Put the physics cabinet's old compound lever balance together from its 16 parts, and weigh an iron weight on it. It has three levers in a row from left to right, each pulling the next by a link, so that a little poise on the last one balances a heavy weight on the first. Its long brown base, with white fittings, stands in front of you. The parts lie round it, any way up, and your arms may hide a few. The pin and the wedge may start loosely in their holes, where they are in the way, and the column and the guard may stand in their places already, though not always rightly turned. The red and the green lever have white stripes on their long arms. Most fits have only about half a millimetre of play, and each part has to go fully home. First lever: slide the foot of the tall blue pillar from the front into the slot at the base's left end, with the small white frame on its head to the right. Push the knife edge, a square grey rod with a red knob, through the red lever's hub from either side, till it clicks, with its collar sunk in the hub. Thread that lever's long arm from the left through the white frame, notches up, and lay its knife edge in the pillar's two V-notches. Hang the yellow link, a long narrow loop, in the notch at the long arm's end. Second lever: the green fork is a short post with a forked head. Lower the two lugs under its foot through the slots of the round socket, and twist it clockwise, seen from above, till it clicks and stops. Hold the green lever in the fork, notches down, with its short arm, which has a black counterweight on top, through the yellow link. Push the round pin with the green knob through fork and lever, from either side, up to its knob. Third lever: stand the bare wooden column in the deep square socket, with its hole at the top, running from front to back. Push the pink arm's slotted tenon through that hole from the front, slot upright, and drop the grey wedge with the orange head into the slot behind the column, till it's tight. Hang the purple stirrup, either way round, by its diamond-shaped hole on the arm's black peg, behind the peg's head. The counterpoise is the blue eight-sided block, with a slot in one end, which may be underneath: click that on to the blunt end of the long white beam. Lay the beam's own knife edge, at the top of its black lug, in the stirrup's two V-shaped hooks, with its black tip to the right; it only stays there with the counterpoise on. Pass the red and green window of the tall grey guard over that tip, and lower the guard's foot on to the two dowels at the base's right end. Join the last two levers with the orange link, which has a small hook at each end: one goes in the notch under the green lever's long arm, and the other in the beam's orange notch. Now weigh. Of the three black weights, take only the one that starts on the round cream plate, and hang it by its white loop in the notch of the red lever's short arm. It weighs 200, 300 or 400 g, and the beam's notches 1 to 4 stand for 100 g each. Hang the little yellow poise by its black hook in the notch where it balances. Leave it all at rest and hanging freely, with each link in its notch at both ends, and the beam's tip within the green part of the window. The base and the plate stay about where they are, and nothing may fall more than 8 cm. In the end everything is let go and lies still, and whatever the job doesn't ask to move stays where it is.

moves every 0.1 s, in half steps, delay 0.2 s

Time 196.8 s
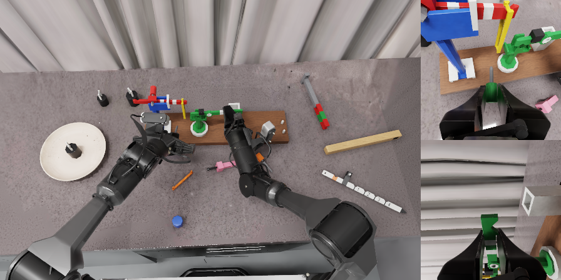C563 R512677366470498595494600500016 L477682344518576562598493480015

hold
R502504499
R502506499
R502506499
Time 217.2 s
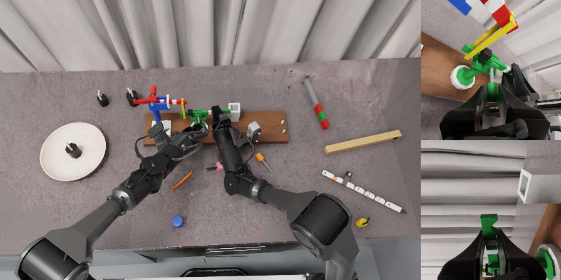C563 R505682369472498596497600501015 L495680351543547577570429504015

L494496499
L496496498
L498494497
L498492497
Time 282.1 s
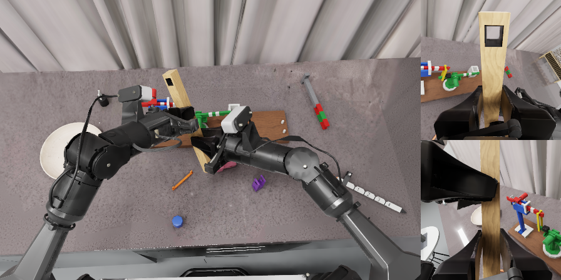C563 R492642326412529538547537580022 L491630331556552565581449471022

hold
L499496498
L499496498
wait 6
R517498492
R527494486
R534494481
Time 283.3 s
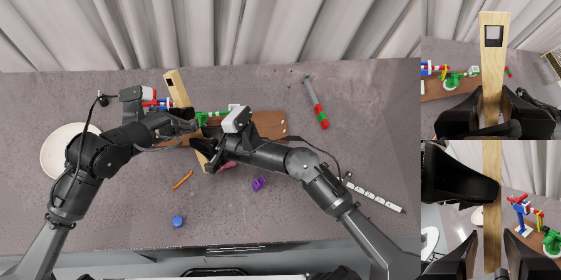C563 R492641326412529538547537580035 L491630332556552565581449471022

R523496484
R520500487
R518502488
R520502489
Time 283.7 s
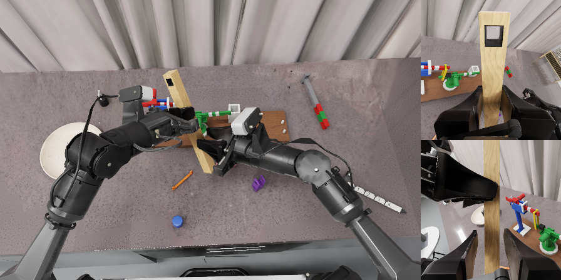C563 R496639325412528538547537580035 L491630332556552565581449471022

R518502488
R517502489
R517504489
R515506490
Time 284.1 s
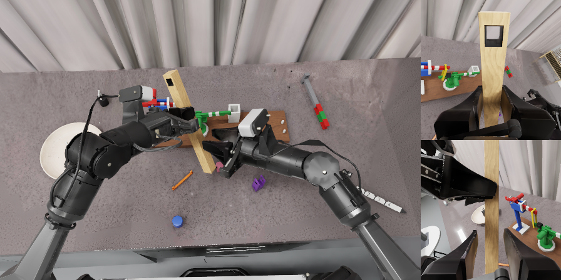C563 R499638323412528538547536581035 L491630332556552565581449471022

R509508493
R505508496
R502510499
R500510500
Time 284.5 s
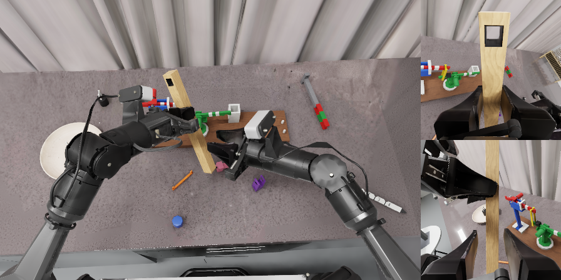C563 R501637322412528538547536581035 L491630332556552565581449471022

R500510500
R500510500
R500508500
R500506500
hold
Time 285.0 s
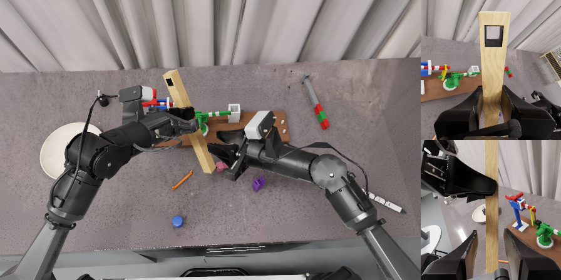C563 R502638322412529538547537580035 L491630332556552565581449471022

hold
hold
hold
R514506514495506497540 L505500519501496504490
R528512529489512496540 L510502541500490510490
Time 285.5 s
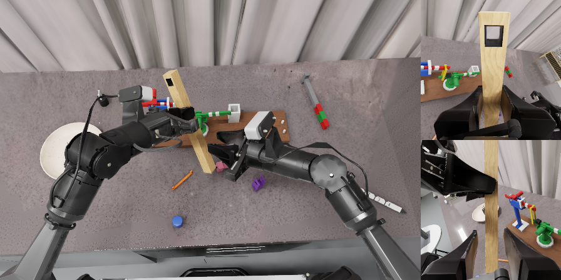C563 R502639322412529538547537580035 L491630332556552565581449471022

R546518545482518496540 L514506566504482518490
R556522555479522496522 L515516583505478522490
R551520551482518496509 L510518577505478519490
R554522549482520496500 L506512575511476520490
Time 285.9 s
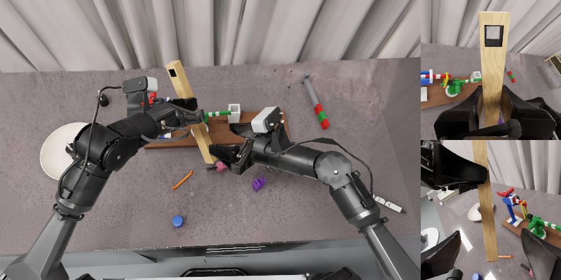C563 R507641326415533542553542574085 L493628338550553569585454474022

R560522550480522498500 L506506575515476519490
R559520545480522498500 L505500567516476518490
R564522546480522498500 L505498567518474519490
R569524545479524499500 L505494567521474519490
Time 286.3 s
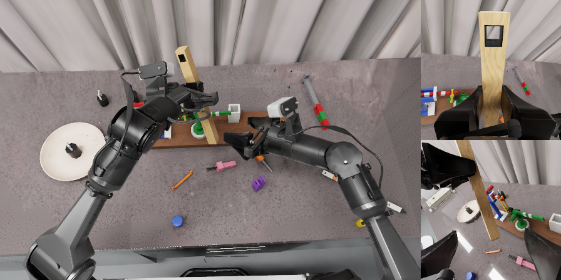C563 R517645334421539548561550562090 L496631350536553576591464482022

R564522539480522498500 L503490559521476517490
R567522536479524499500 L502488554524476517490
R571522535479524499500 L503484549526474517490
R566520532482522499500 L500482541525476516490
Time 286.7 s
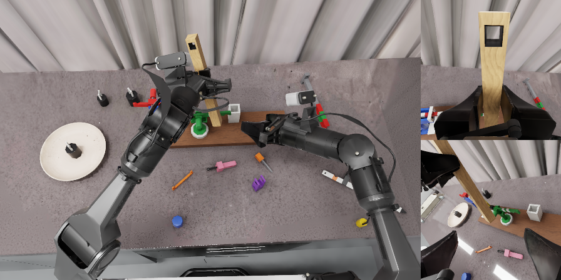C563 R528649340428545552569556546090 L500633361523549584596473489022

R569520529480524501500 L498482532524480514490
R575522527480526501500 L494478528522480515490
R564518523483522501500 L489474519520484512490
R558516518486518501500 L490474516520484512490
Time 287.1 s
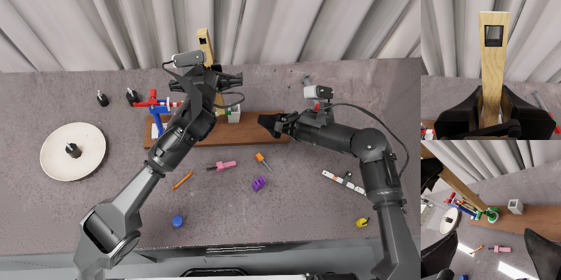C563 R540652344435551556573561530090 L504634368513542590598479495022

R554516516486518501500 L488476514520484512490
R538510513490512500500 L494476515522484515490
R520506509496506498500 L496480514522484515490
R508502507 L499486511522484518490
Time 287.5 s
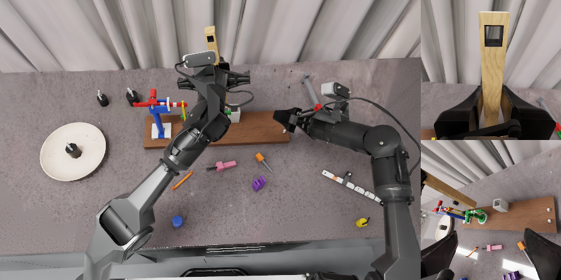C563 R549655346440556558575564515090 L507636371508536593599484498022

R504500505 L500488510521486519490
R504500505 L502492509518488519490
R504500505 L501494507516490518490
R504498505 L501496502514490514490
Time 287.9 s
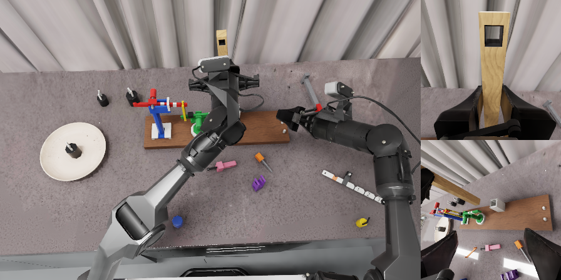C563 R551656346441557558575565513090 L513641374503531595600491500022

R502500503 L502494499513490513490
L495482497513492510490
L491476495513490507490
L486470496512490506490
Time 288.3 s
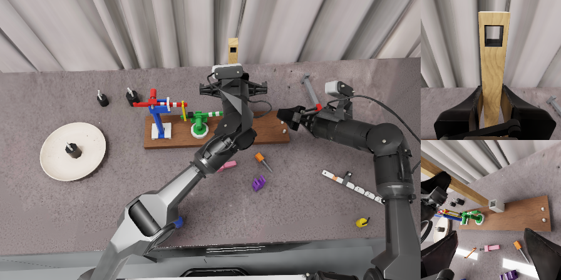C563 R551655347442557558576564513090 L518648376501531595600497500022

L482466496512490506490
L481466495512490506490
L478466492512488506490
L477464493512488506490
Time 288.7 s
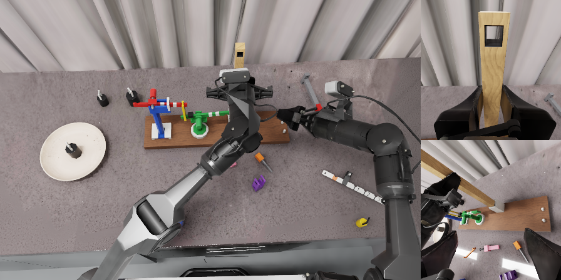C563 R551656347442557558576564514090 L522651376502531595600497499022

L474458493512488506490
L472462494512488506490
L473466496511488507490
L478470495511488507490
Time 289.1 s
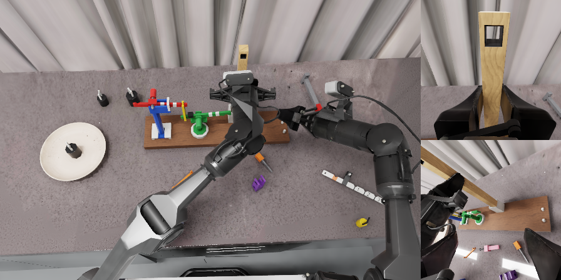C563 R551656347442557558576564514090 L524652376503530595600497498022

L478472495511488507490
L474472493509488508490
L472472494508488507490
L471472495508488507490
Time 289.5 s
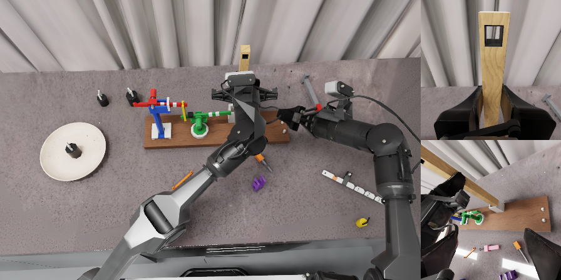C563 R551656347442557558576564514090 L525652376502528596600497499022

L469472494508488507490
L469472494508488507490
L469472494508488507490
L471474495505490506490
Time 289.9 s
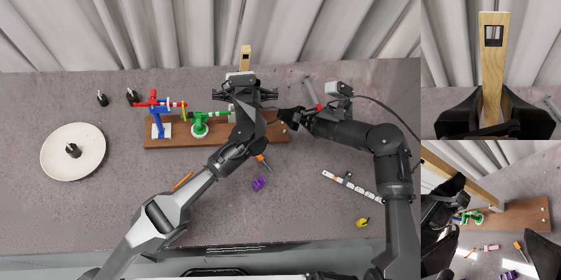C563 R551655347442557558576564514090 L525652376502528596600497499022

L473474498505492506490
L479476499505496503490
L487478500
L493482501
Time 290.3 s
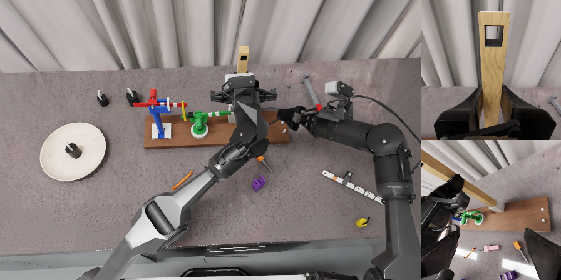C563 R551655347442557558576564514090 L523652375497527596600499503022

L500488503
L502498503
L502502503
hold
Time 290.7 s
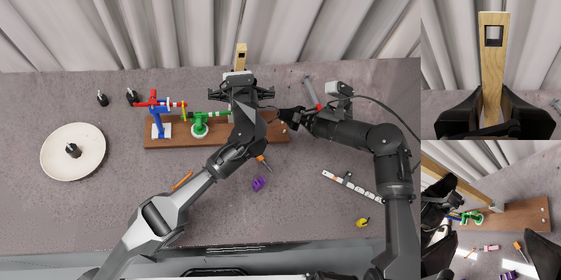C563 R551655347442557558576564514090 L521649375497525597600500503022

hold
hold
hold
hold
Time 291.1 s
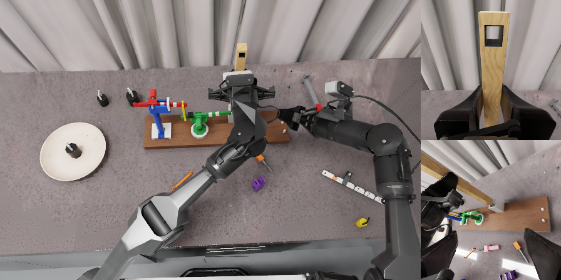C563 R551656347442557558576564514090 L522649375497525597600500503022

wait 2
L500504500500498500490
L500510497
L500514497500496500490
L503512498
L505506496
L505504496
L505506496
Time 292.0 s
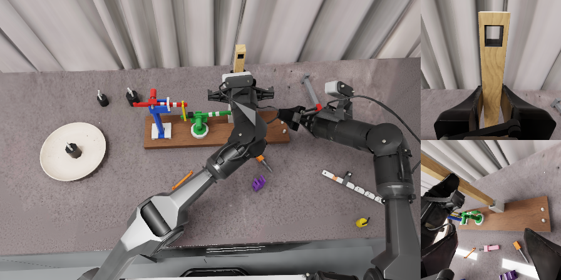C563 R551656347442557558576564514090 L521651375496525597600499504022

L505506496
L505506496
L505506496
L505506496
L502506499
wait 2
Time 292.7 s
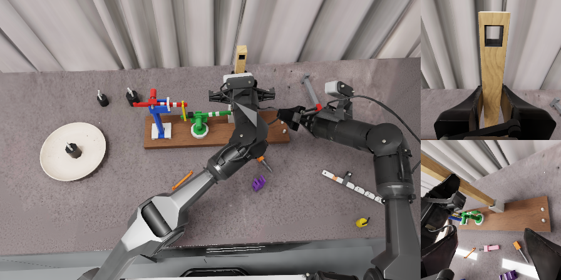C563 R551656347442557558576564514090 L522651375496525597600500504022

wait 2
L498504501
L500510500
L501516502
L501516502
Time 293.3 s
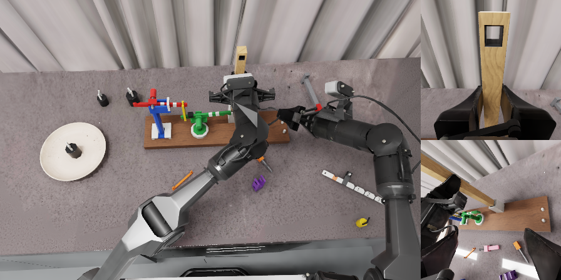C563 R551656347442557558576564514090 L522652375495525597600500505022

L502506499
L500506500
L500506500499504498490
hold
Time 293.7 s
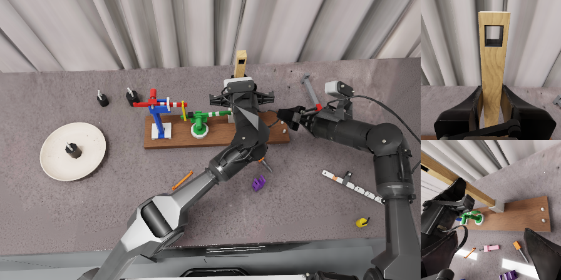C563 R551656347442557558576564514090 L522655375495525597600500506022

hold
hold
hold
hold
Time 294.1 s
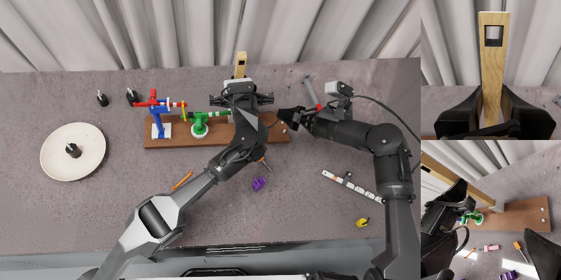C563 R551656347442557558576564514090 L522656375496525597600500504022

hold
hold
hold
L500510500
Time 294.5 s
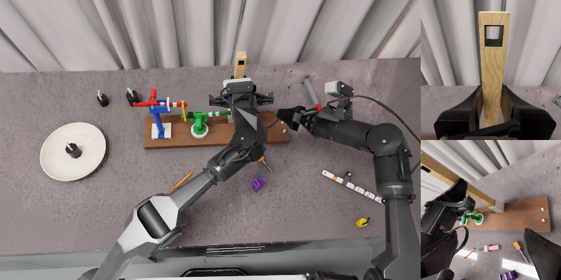C563 R551656347442557558576564514090 L522656375496525597600500504022

L500522500
L503532500
L504540499
L504542499
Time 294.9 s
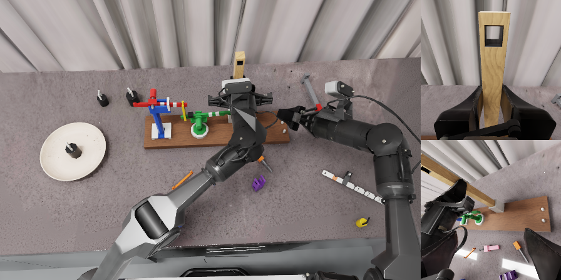C563 R551656347442557558576564514090 L521657375497526597600499504022

L504536499
L503524500
L502520499
L502518499
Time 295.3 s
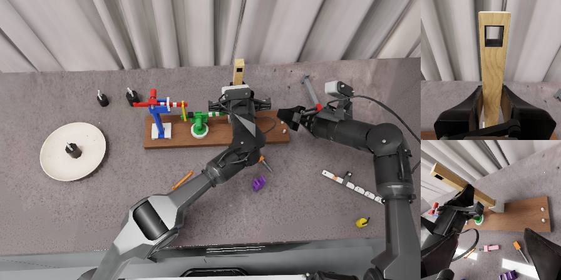C563 R551656347442557558576564514090 L522663375497526596600499504022

L502518499
L502516499
L502514499
L502512499
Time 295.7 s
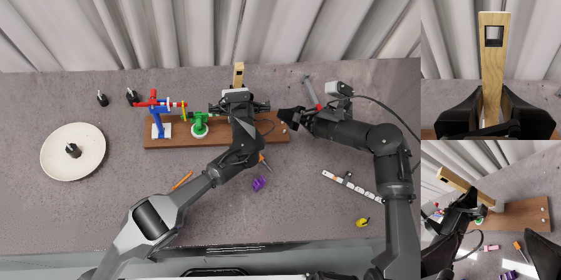C563 R551656347442557558576564514090 L522666375497526596600499504022

L502512499
L502512499498498501490
L502512499
L502510499
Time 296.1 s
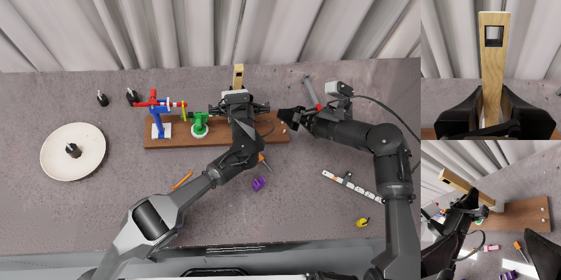C563 R551656347442557558576564514090 L522667375497526597600499504022

L502510499
L502510499
L502510499
L502510499
L502510499
L502508499
L500508500
L500508500
L500506500
L500506500
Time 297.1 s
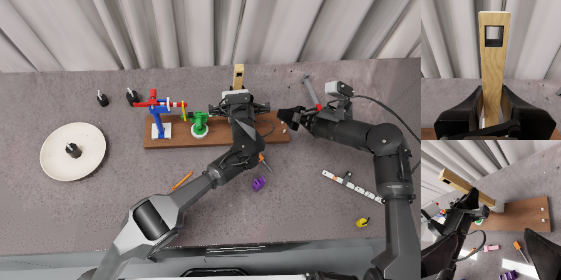C563 R551656347442557558576564514090 L522667375496526597600499504022

L500506500
L500506500
L500506500
L500506500
L500506500
L502506499
L500506500
L500504500
L500504500
L500504500
L500504500
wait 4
L500496500
L500490500
L500492500500500500514
L500492500502502499514
L500492500502502499512
L496482501
L494472502
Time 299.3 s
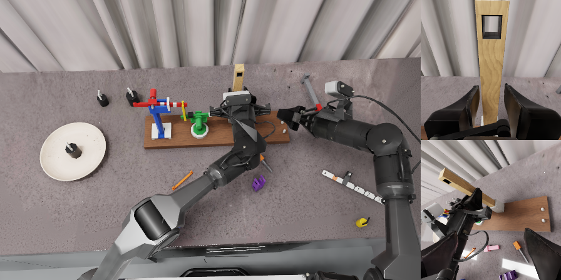C563 R551656347442557558576564514090 L522669375496527596600500504034

L494470502
L494472502
L494474502
L494476502
L494480502
